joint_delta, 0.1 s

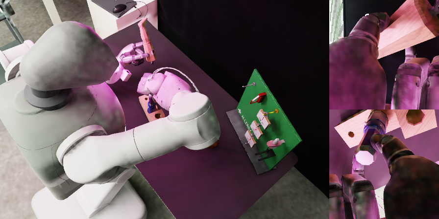R joints 118 -24 -45 107 -128 -12 16, 361 10 162, 33 5 -94, 8 -100 -2, 21, tips -47 -81 197, -44 -111 197, -26 -78 97, -6 -81 91, 13 -87 80. L joints 0 -20 79 96 -69 -10 21, 472 163 242, 48 -83 29, 88 45 -18, 37, tips -52 75 194, -53 124 195, -28 80 95, -8 83 91, 11 89 81. Camera -20 -527 1156, 33 39 -86, 77 -64 0

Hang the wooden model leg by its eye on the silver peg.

R489504496494493497493479t500500500i500500500 L500500500500500500500463t500500500i500500500m500500500r500500500
